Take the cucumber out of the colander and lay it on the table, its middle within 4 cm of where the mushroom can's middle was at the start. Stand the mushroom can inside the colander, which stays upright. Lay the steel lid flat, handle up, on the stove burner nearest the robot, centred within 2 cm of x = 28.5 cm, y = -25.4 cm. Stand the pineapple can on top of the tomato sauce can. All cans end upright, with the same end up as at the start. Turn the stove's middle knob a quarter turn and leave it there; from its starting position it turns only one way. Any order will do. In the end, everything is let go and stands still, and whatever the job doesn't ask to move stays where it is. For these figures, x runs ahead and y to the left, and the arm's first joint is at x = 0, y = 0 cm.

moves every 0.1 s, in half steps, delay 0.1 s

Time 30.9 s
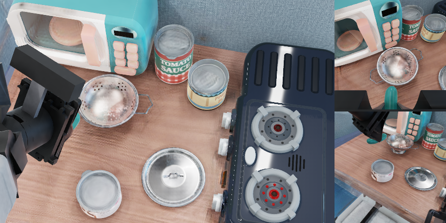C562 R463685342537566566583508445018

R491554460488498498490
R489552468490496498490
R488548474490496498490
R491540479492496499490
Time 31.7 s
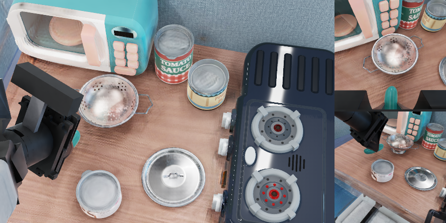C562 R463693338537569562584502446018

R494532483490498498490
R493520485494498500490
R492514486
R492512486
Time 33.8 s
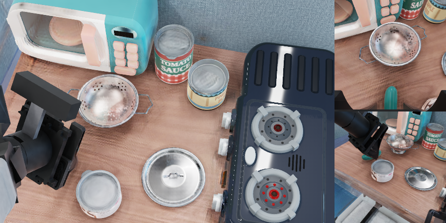C562 R462697336537572558585499447044

R500482500507500503500
R500466500513500505500
R505452487514494508500
R512446473511486506500
R520466446494474504500
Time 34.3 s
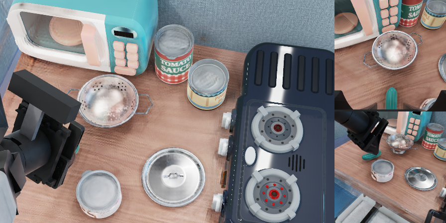C562 R462691336535568565585506447044

R529490428477464500500
R529510412467458496500
R526518403463452495500
R513520413467456496500
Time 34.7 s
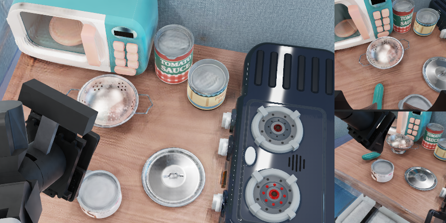C562 R468685328529568567589506455044

R513516415474458496530
R511516414477460498530
R510516423481466499519
R506514434483470500500
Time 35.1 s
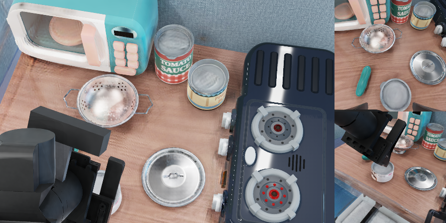C562 R473684316523572566594501466075

R500516444487472500500
R499510470489478502500
R494504493490480503500
R491498512492484504500
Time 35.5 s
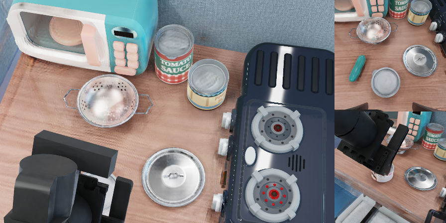C562 R476684309520572566596499472074

R495492519495486502500
R497480525499490502500
R501472532504490500500
R501466537506492500500
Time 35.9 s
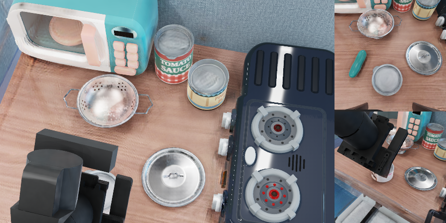C562 R475686309517576562597499475074

R502468539509492499500
R501468537509492499500
R501470532509492499500
R501470530509492499500
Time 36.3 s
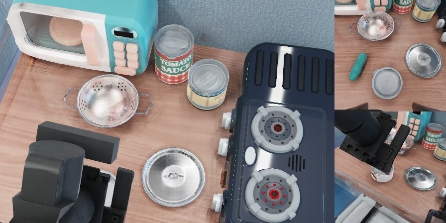C562 R476685311517577562597499475074

R502472529509492499500
R500474528509492499500
R498474527509492499500
R500476523508494501500
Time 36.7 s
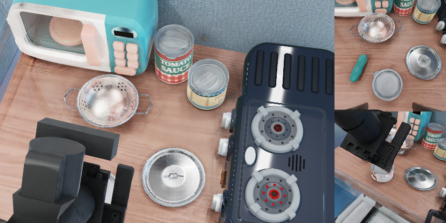C562 R476684312517576563597499476074

R499486515506494500500
R498494506
hold
R501502496
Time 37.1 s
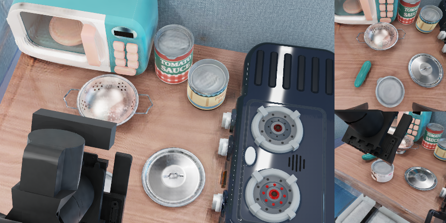C562 R475681315514574566598500479074

R503502497
R501502496
hold
hold
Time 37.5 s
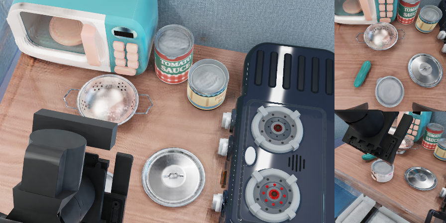C562 R476681315514574566598500479074

R499504497
R499504497
R499504497
hold
R502516507493500502500
R503530516486500503500
R503544525481500506500
R504540529483500504500
R505522532493500502500
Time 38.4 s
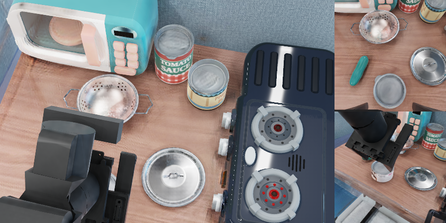C562 R476688315512582556598500479074

R506510534500500500500
R506504534503500499500
R506506530500500500500
R505506526
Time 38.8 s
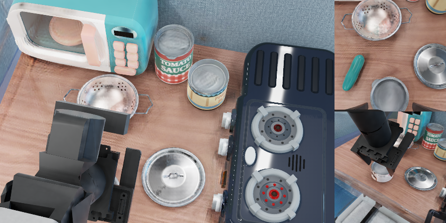C562 R476693318511586550598500479074

R504502523503500499500
R504502523503500499500
R505504521500500500500
R505506521
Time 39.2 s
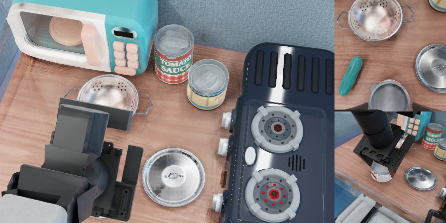C562 R477695319510587548598500479074

R504504518502500501500
R502498518
R501494515
R501492515
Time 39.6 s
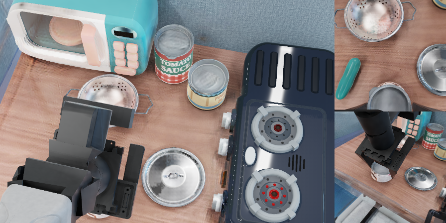C562 R477697320510588546598500479074

R501492515
R501492513
R500494513
R500496506
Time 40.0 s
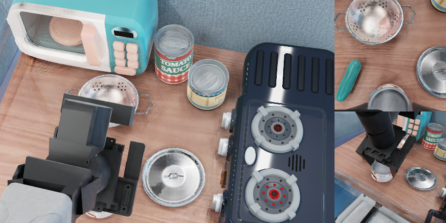C562 R477696321510587548598500479074

hold
hold
hold
R500500500500500500460
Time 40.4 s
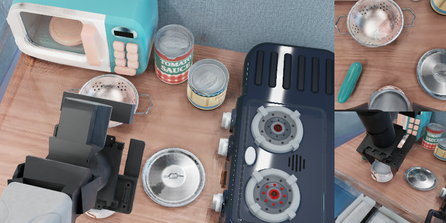C562 R477696322510587549598500479074

R500500500500500500460
R500488500508502496460
R500474500512500496460
R501452503526502493460
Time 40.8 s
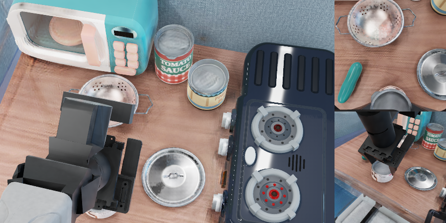C562 R477695322510586549598501479062

R501436503538502491460
R501444526529498492490
R499466547513494494490
R499490549499492497490
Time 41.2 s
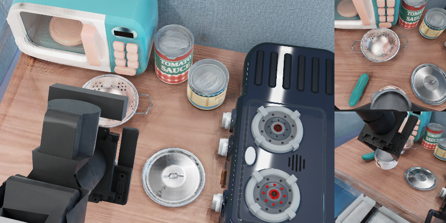C562 R478684325513576564598500480062

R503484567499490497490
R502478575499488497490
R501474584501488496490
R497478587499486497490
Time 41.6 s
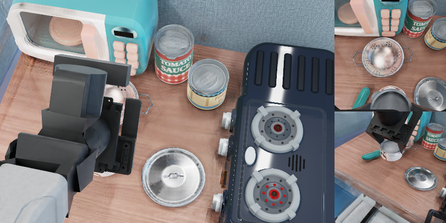C562 R478683336511578561599500483062

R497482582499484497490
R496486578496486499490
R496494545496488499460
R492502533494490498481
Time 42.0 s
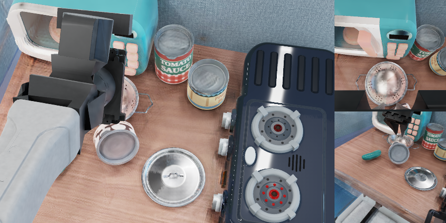C562 R479679351508578563599499489009

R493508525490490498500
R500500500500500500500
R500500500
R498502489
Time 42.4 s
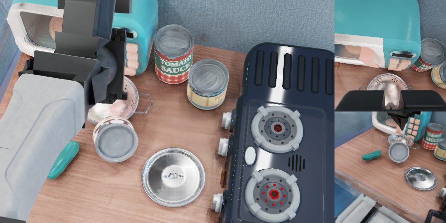C562 R479678356507577563600499491000

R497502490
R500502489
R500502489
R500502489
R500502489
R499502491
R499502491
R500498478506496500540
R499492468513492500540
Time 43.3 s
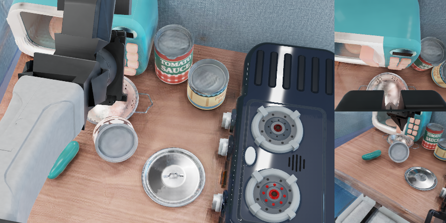C562 R479679356507577563600499491004

R498482454523484500540
R503472452535480498540
R508474452541476494527
R507478453544472491516
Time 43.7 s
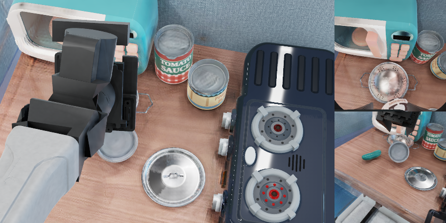C562 R479677346503570571600501495066

R511494453544472485500
R518508447544474480500
R520518452538480478500
R520516463534482477500
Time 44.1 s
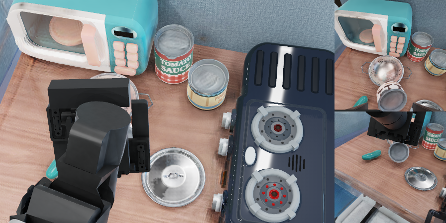C562 R482679334500554584600497502074

R517510478527484478500
R513504488522486481500
R510502491517490483500
R510504491515492484500
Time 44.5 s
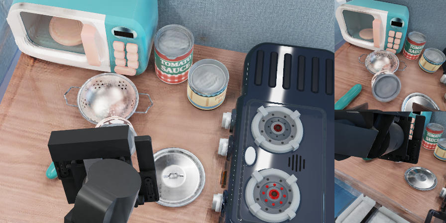C562 R484683328501543590599489504074

R509506488512494485500
R507504492509494488500
R503502503502492494500
R501502513499490497500
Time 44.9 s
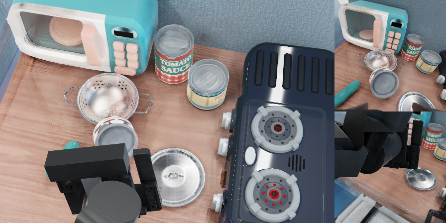C562 R485684326502537593599484505074

R499504519496490500500
R500502522495490502500
R502492522497492501500
R505480521501492496500
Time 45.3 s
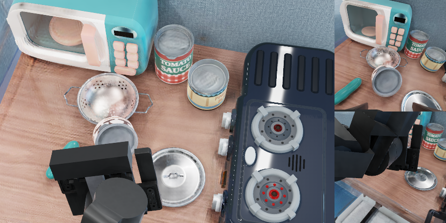C562 R485687327498541591599488508074

R506474519505494493500
R504478517504494495500
R505482515504494495500
R503482514502494494500
